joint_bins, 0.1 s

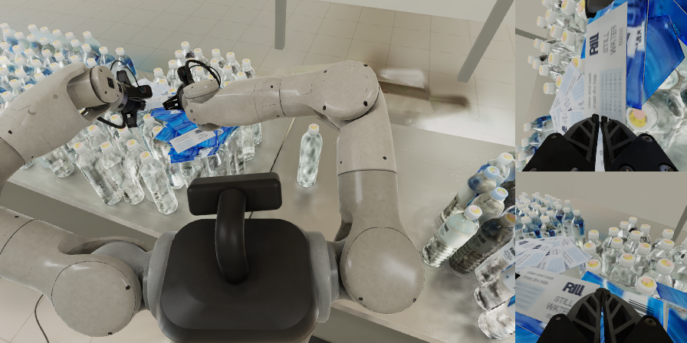R joints -152 86 154 -85 138 2 -41, 573 169 276, 80 40 -45, 44 -90 0, 0. L joints 133 26 -140 -101 -30 30 -41, 553 286 272, 67 -12 -73, -74 -13 -66, 0. Camera -188 -31 844, 63 0 -77, -4 -100 -3

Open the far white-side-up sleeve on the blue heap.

130 128 129 129 129 130 128 1 127 130 127 129 127 129 126 0
